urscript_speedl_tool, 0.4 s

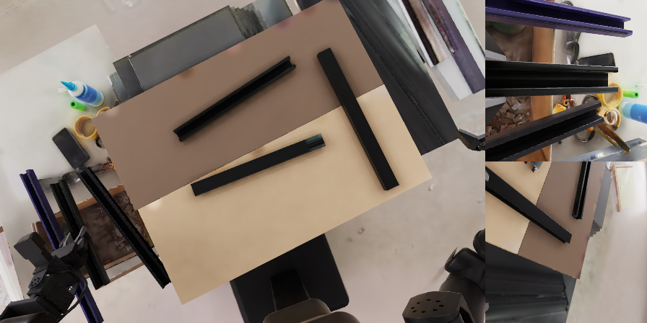R 491 702 144, -63 58 52, 64 0 77, 107. L -497 879 -176, -20 86 47, 91 -2 42, 37. Camera 919, -3 100 4, 100 3 0

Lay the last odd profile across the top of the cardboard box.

speedl(in_tool([0.000, 0.000, 0.000, 0.00, 0.00, 0.00]), a=5) # right
rq_move(0) # right
speedl(in_tool([-0.014, -0.029, -0.004, 0.05, -0.02, -0.04]), a=5) # left
rq_move(255) # left
